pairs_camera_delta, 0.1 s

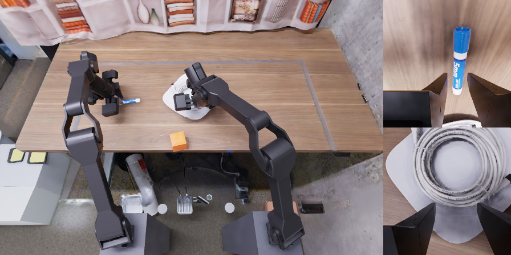R 15 -98 856, -18 3 98, 97 -13 19, 48. L -297 -118 894, 28 25 93, -12 -95 29, 23. Camera 775, 0 -48 -88

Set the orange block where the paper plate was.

R: position x=-53 y=+101 z=-56 rotation rx=-9.3 ry=+3.4 rz=-4.2 grip=-1 | L: rotation rx=-0.1 ry=+0.0 rz=+0.1 grip=-1
